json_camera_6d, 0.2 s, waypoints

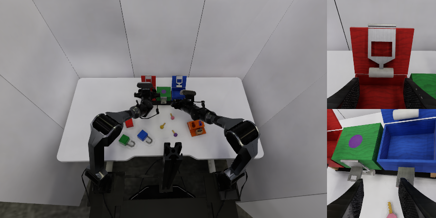R 82 -44 1022, -40 -30 86, 90 2 43, 41. L -91 -118 1043, -1 -53 85, 100 1 1, 51. Camera 1003, 2 -50 -86
{"right": {"position": [0.082, -0.044, 1.022], "rotation": [0.150, -0.953, -0.263, 0.904, 0.024, 0.428], "gripper": 0.041}, "left": {"position": [-0.091, -0.118, 1.043], "rotation": [0.016, -0.846, -0.533, 1.000, 0.011, 0.014], "gripper": 0.051}}

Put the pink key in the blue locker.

{"right": {"position": [0.071, -0.017, 1.029], "rotation": [0.201, -0.980, 0.008, 0.887, 0.185, 0.424], "gripper": 0.040}, "left": {"position": [-0.090, -0.118, 1.044], "rotation": [0.015, -0.848, -0.530, 1.000, 0.008, 0.016], "gripper": 0.052}}
